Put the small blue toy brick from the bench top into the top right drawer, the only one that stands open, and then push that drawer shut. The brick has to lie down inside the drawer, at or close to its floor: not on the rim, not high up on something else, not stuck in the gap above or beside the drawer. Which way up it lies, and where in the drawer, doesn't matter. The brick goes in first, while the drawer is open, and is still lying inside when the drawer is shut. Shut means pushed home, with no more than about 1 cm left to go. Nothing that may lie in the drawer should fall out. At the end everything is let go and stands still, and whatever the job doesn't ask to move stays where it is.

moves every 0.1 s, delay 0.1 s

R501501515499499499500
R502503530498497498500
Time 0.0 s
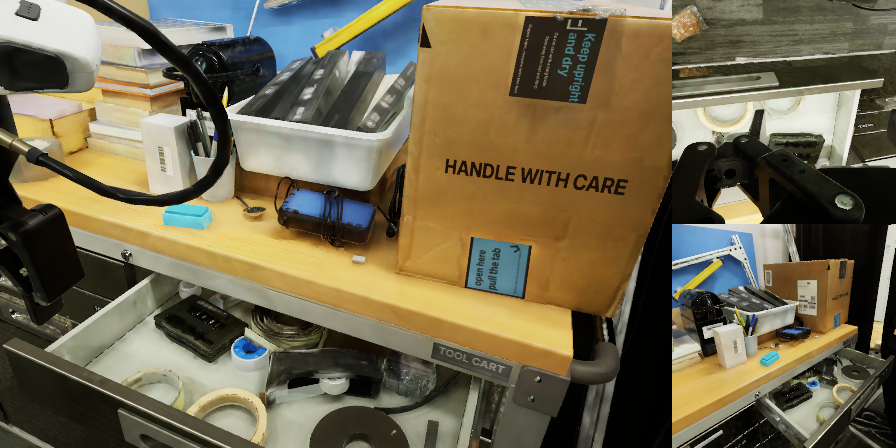C528 R442555319484597521411477538087e376478214

R504504544497496497500
R504503542497497498500
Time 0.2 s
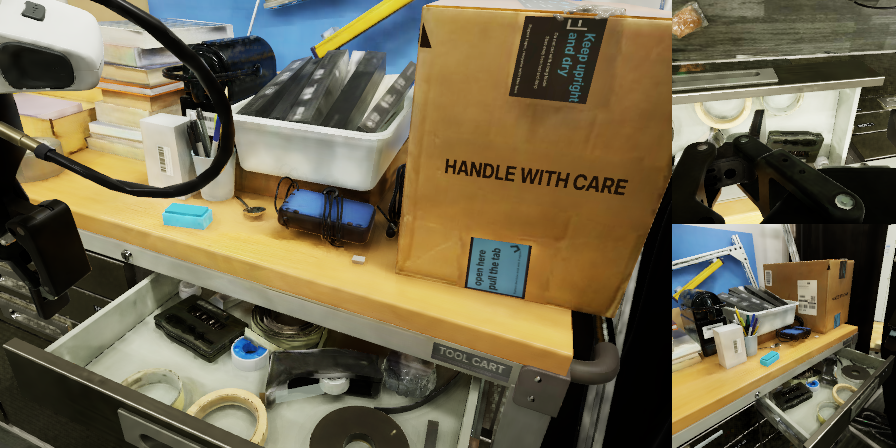C528 R442556323486597520409479536087e378476216

R506502545496498499500
R507502548496498498500
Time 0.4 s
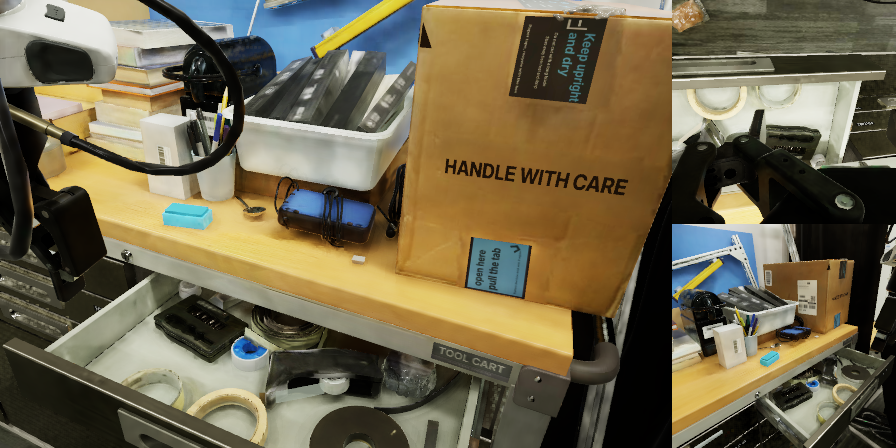C528 R442557329487597518408481534087e382472220

R508501553496498498500
R507501546496498498500
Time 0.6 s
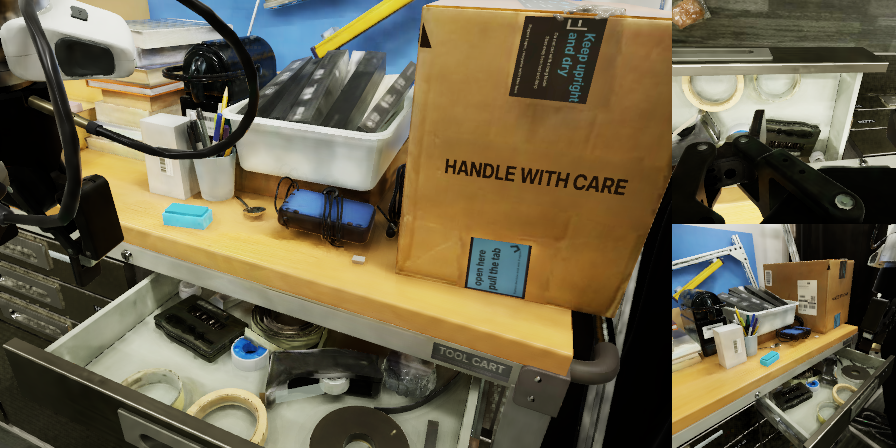C528 R443557335488598517407483533087e386468225

R507502547496498498500
R507503549496498498500
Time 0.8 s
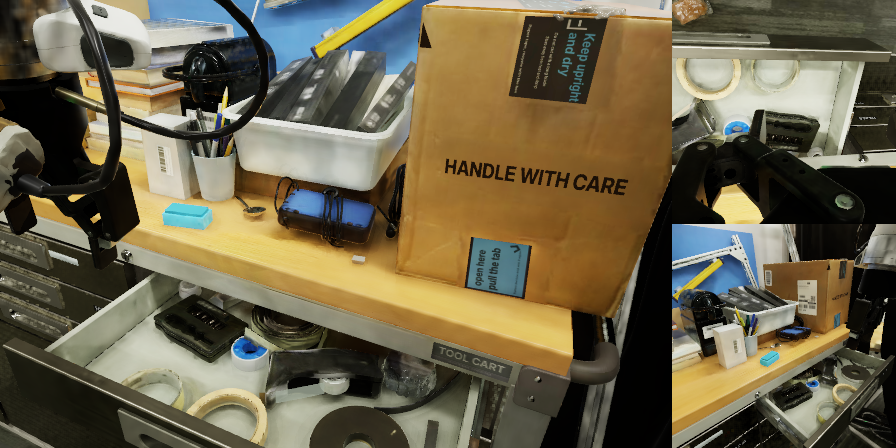C528 R443558340489598515406485532087e389465231

R507503554497498498500
R506502547497499499500
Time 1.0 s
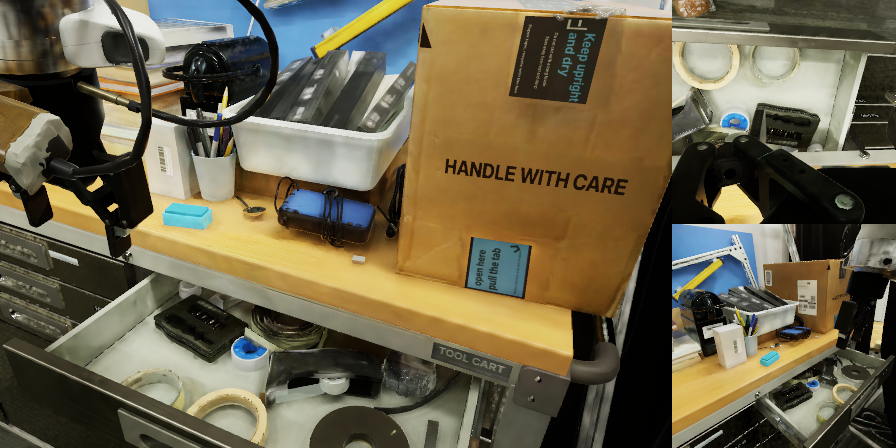C528 R444559347490599513406486530087e392463238

R506504548497498498500
R507504550497498498500
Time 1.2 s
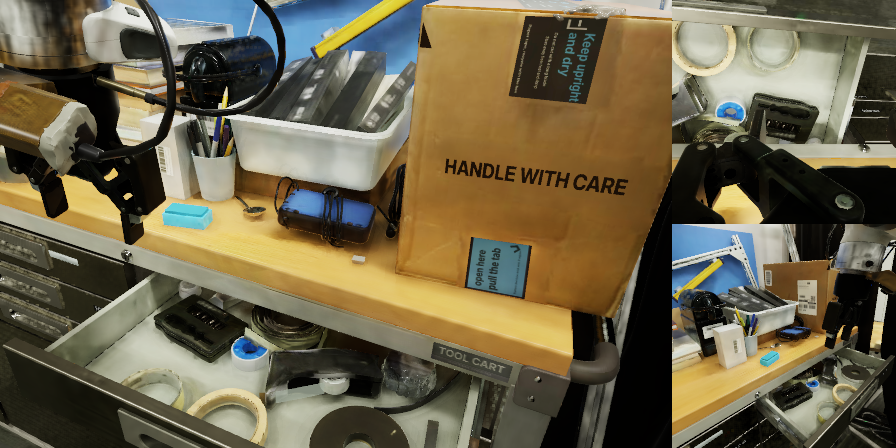C528 R444560352491599511405488529087e395461244

R507505555497498498500
R506504546497499498500
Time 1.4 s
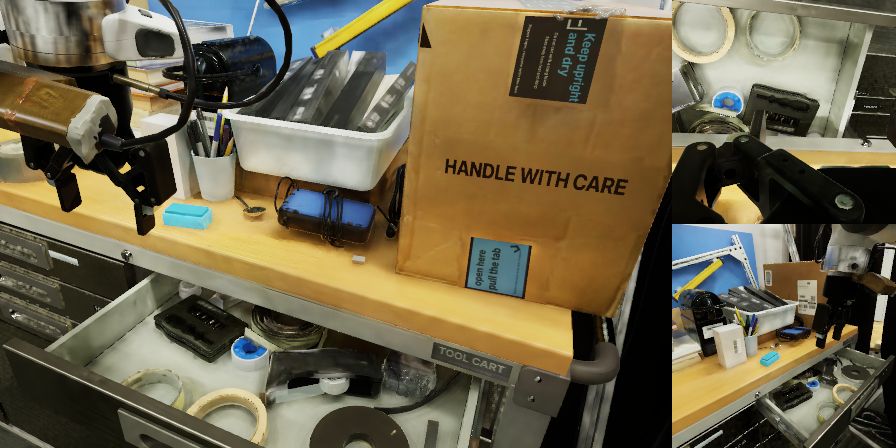C528 R445560358492599510404489527087e397460250

R506505548497498498500
R506506550497498498500
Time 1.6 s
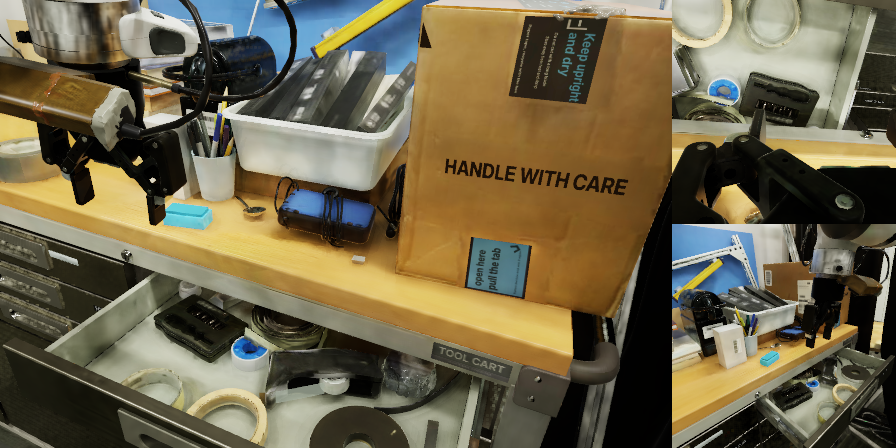C528 R445562364492599508404491526087e399459257

R507507554497498497500
R507506547498498497500
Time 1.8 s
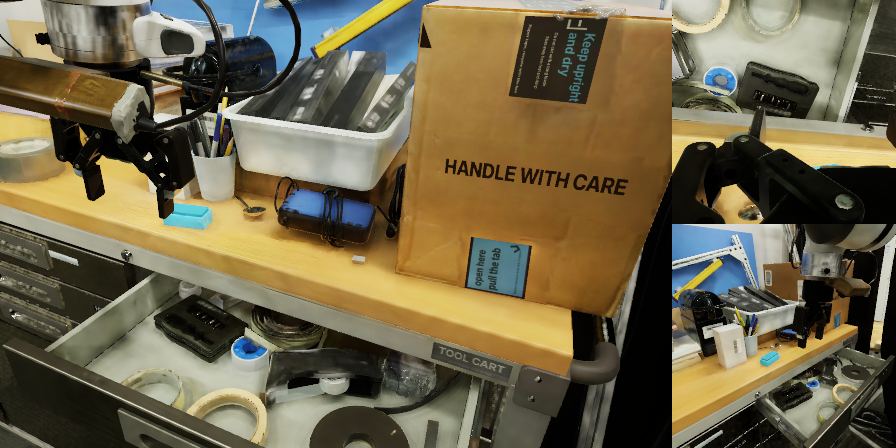C528 R445563370493600507403492524087e401459263

R507508548498498497500
R508509550497498496500
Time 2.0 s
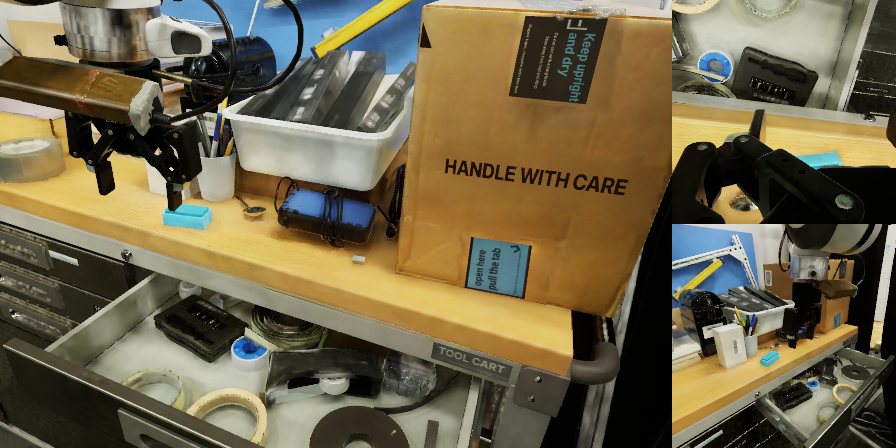C528 R446564376494600506403493523087e403459269

R509509552497498496500
R508508546497498496500
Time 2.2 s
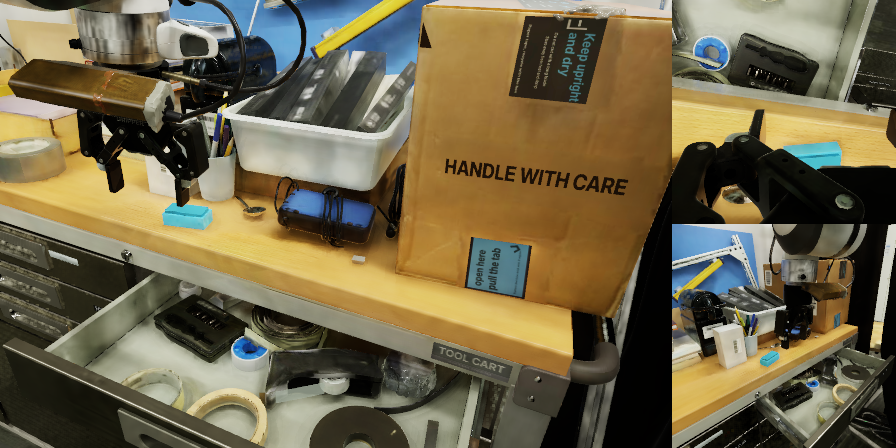C528 R446565382495600505402494521087e404460275

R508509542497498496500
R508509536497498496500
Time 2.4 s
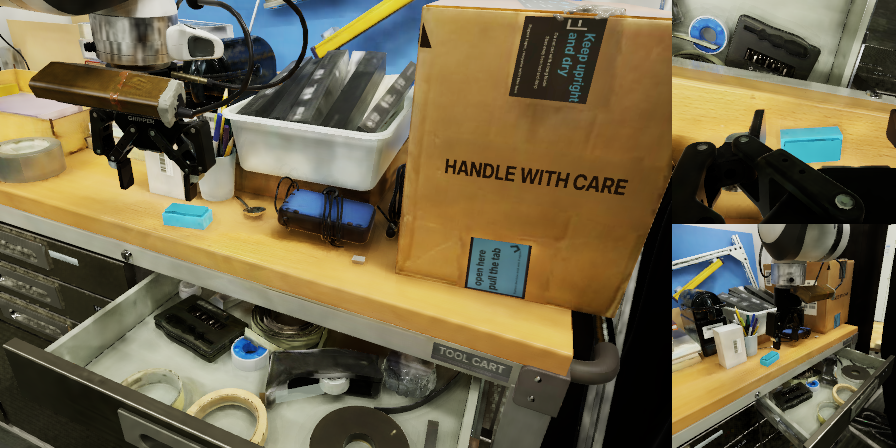C528 R446567388496600503402495520087e406462281

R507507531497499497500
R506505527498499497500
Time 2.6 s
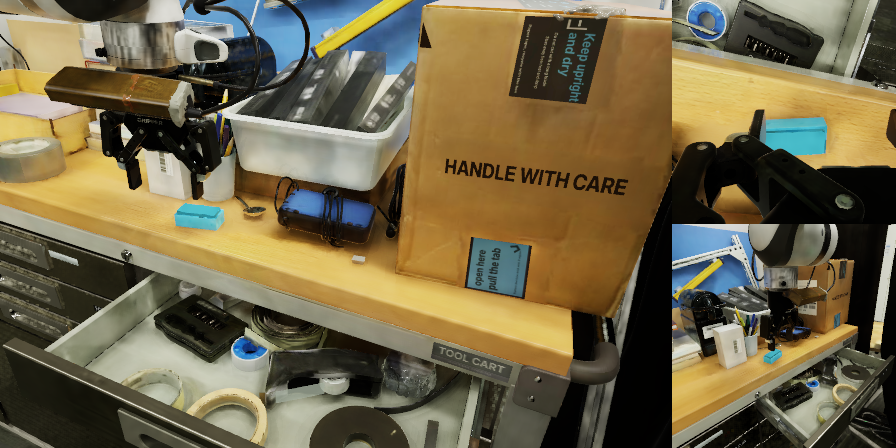C528 R447569392497600503402497518087e407463285

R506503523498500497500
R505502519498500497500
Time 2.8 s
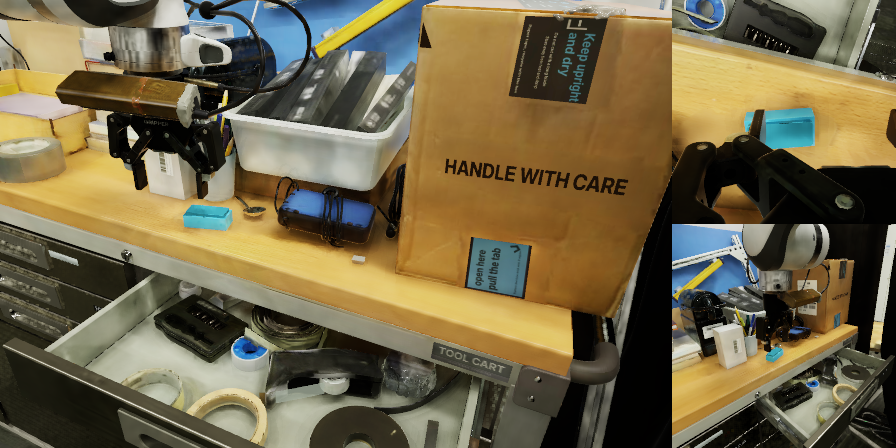C528 R448571395498600502402497518087e408464289

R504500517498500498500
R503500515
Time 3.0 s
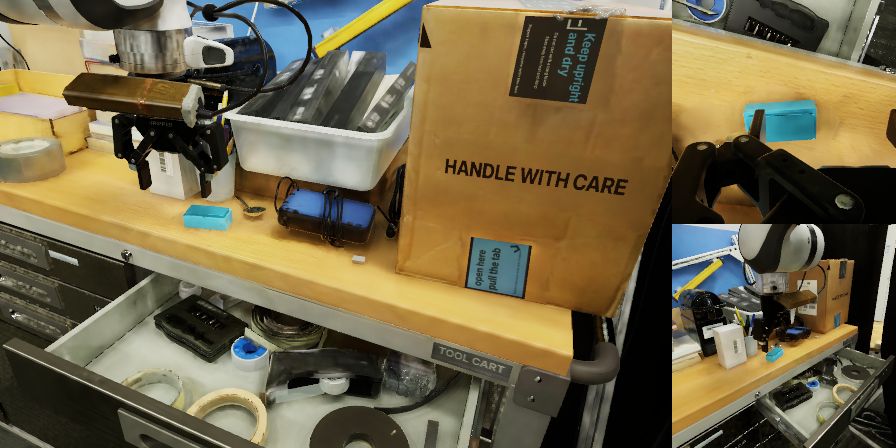C528 R448571397498600502402498517087e408465291

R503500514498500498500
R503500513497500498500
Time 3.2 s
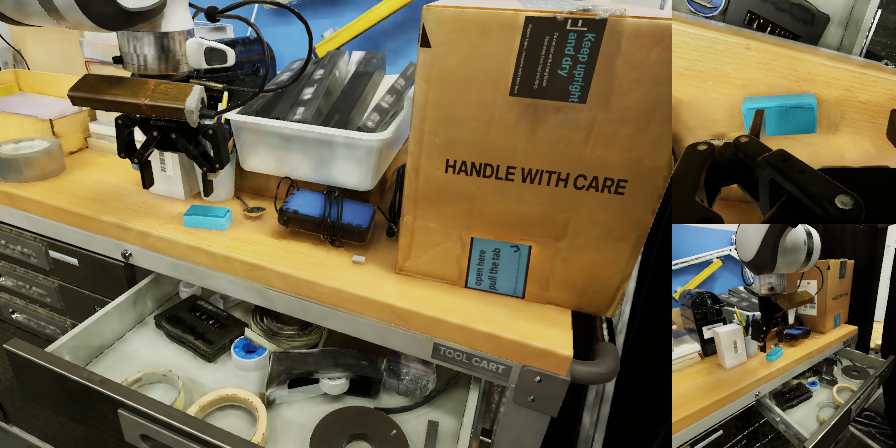C528 R448572399498600502401498517087e409465292

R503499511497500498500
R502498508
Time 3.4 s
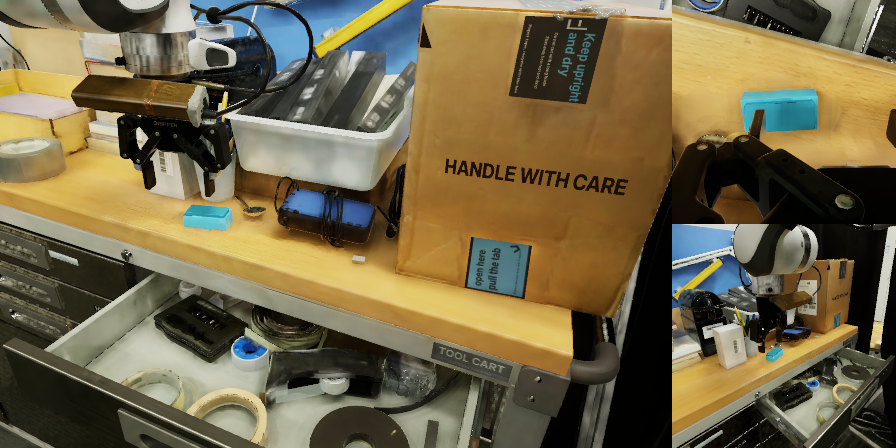C528 R448572400499600501401499516087e409466293

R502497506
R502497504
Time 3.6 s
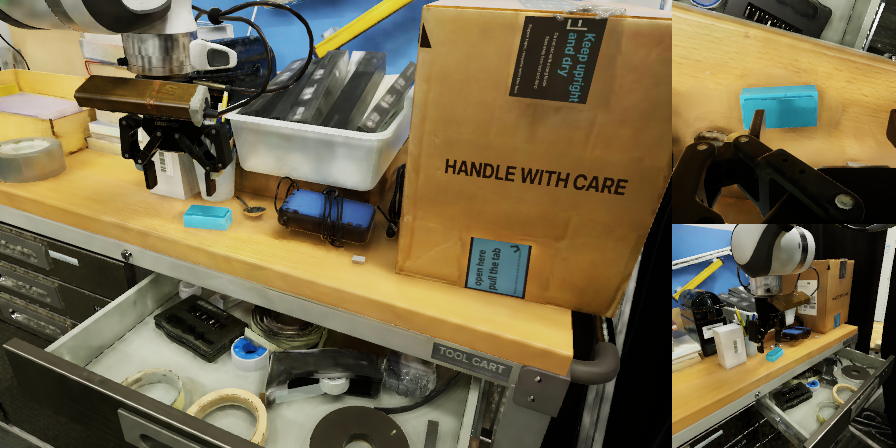C528 R448573401499600501401499516087e409466294

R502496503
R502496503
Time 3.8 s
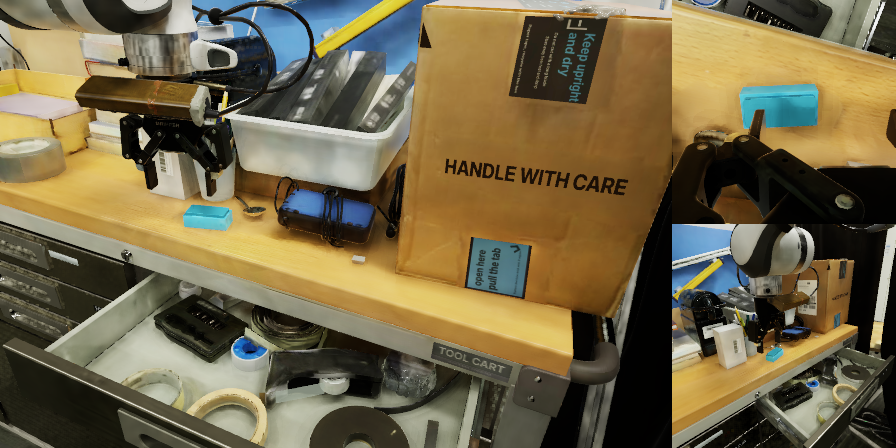C528 R448573401499600500401499516087e409467295

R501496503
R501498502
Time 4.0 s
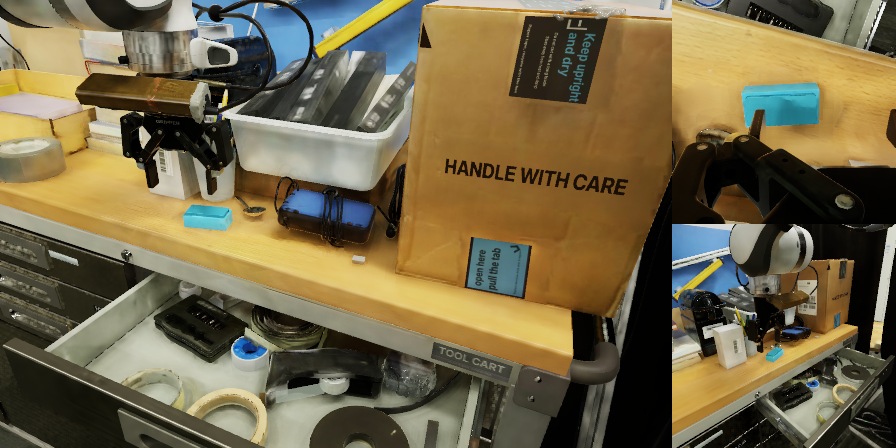C528 R449572401500600500401500517087e409467295

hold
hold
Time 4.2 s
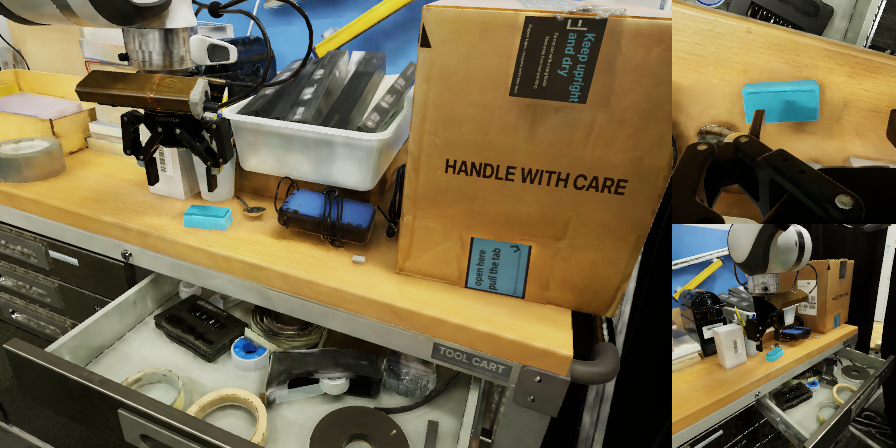C528 R449571402500600499401500517087e409467295

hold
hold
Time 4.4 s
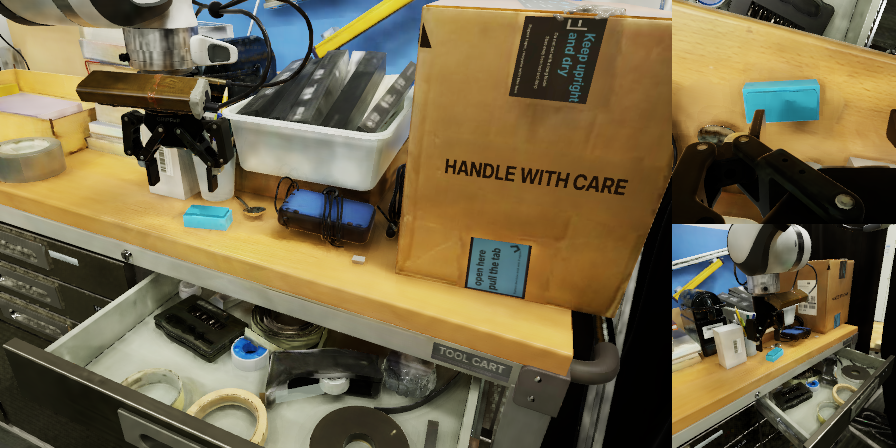C528 R449572402500600499401500517087e409467295

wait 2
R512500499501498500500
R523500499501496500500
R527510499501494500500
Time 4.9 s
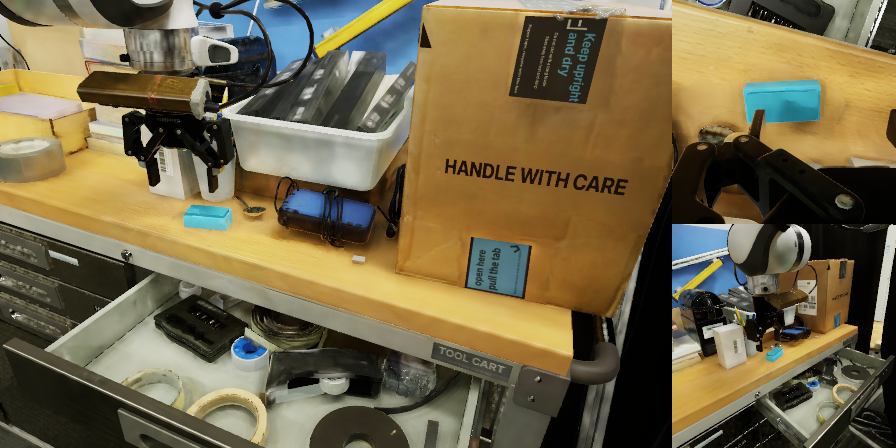C528 R450572402500600499401500517087e410467296

R526522499500493500500
R517533501500494500500
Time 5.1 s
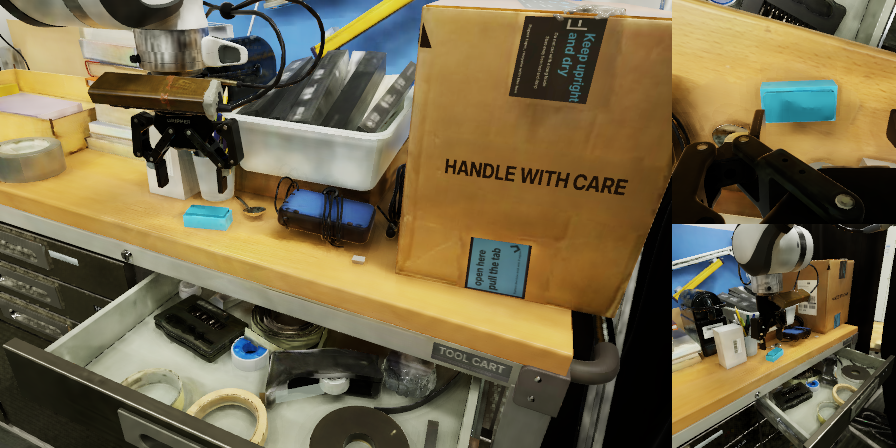C528 R454573400500600499401501515087e411468297

R510539504501496500500
R505530505502497500500
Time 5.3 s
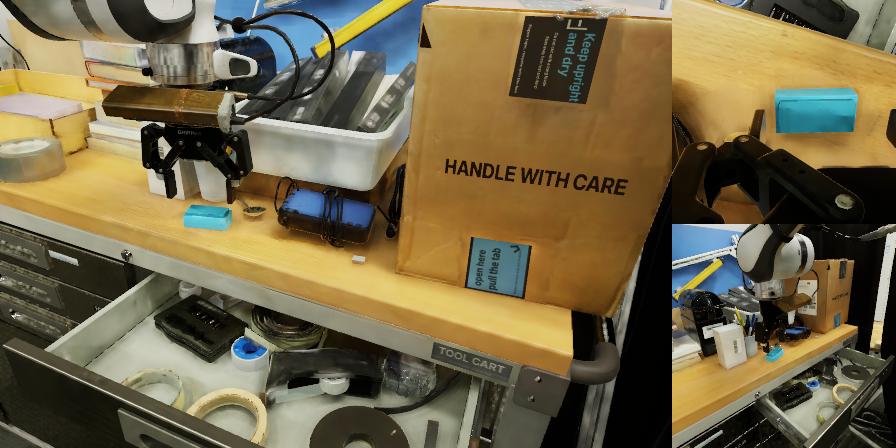C528 R456578401500600497401501514087e412469299

R504518503502497500460
R503507502503497500460
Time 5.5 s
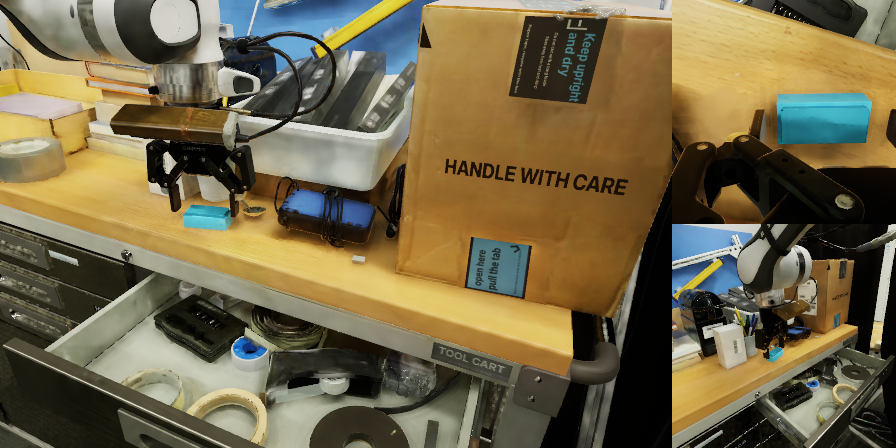C528 R456583401500600497401501513085e412470301

R503500501503497500460
R503499501503497500460
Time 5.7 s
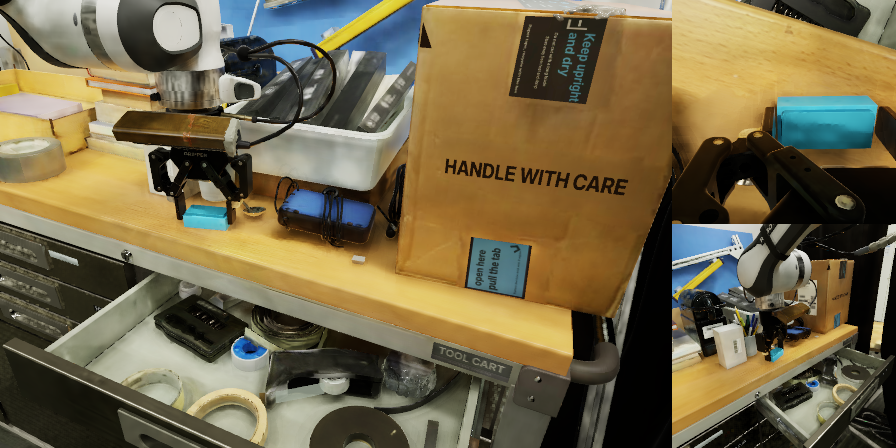C528 R456583401500600497401501513065e413471301

R502499500503497500460
R502499499503498500460
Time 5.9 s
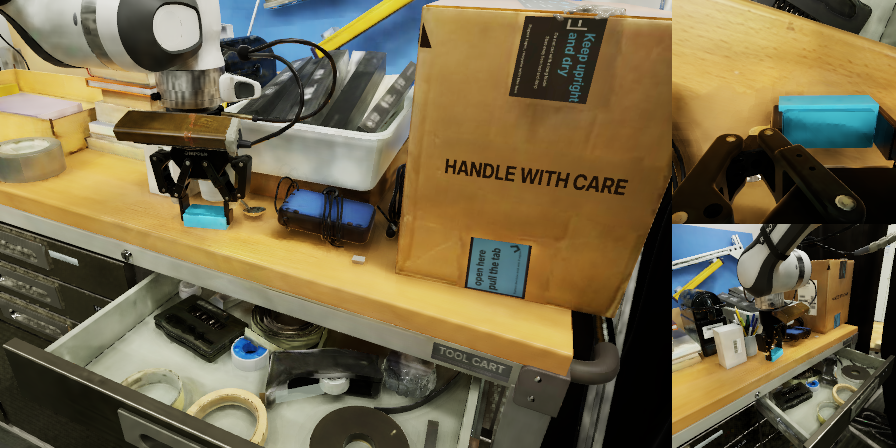C528 R456583402501600498401501512064e413471301

R500500498502499501460
R499500496
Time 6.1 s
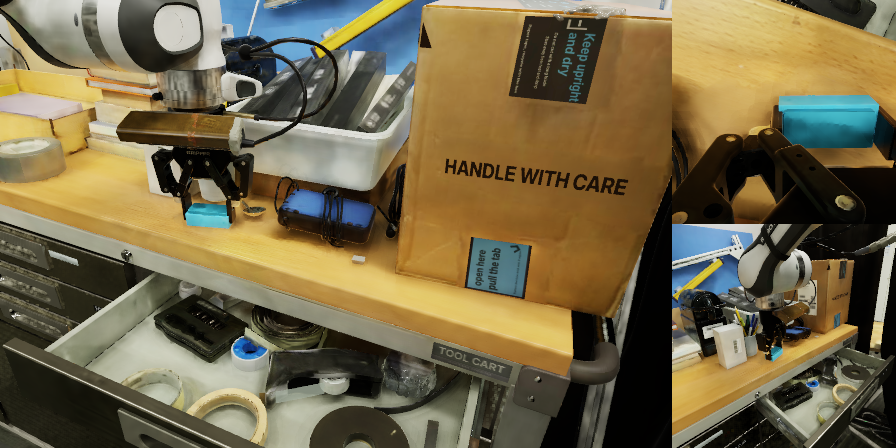C528 R457583402501600499401501511064e413471301

R497500496
R497499497
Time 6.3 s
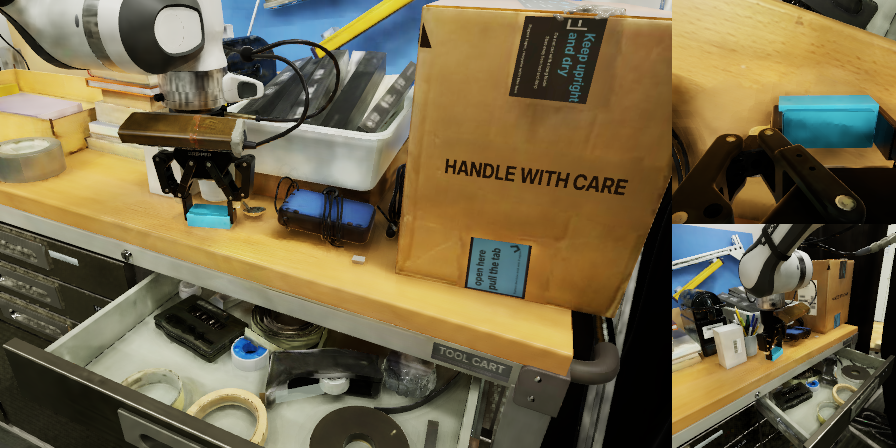C528 R457583402501600500401501510064e413470301

R497499498
R495479490
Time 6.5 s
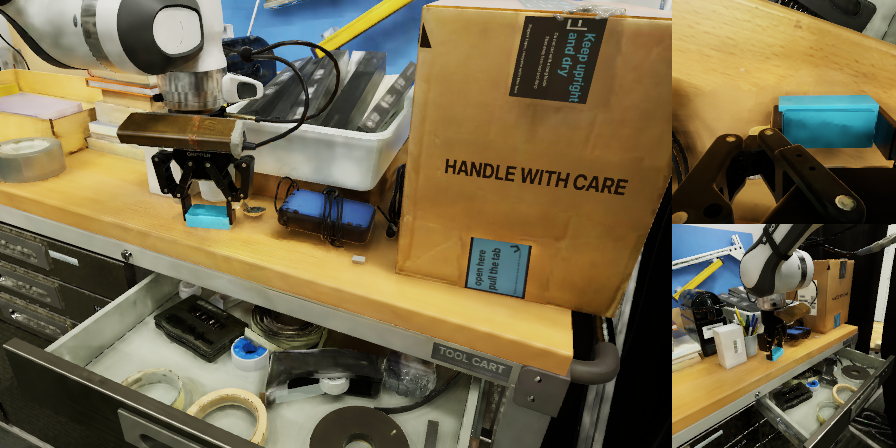C528 R457583401500600500401500511064e413470300

R494458483
R494460484
